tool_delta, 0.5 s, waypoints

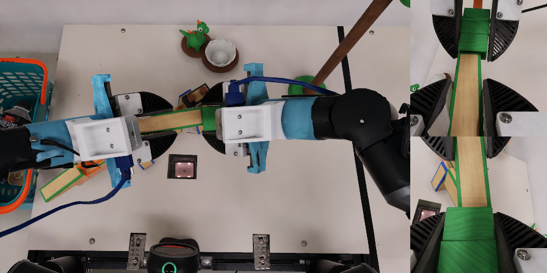R 8 471 171, -72 65 24, -6 -40 92, 42. L -66 445 154, 77 53 35, 14 40 -90, 31. Camera 690, 0 96 28, 100 0 0

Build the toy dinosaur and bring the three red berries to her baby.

R504497505507519496458 L500501500498501500469
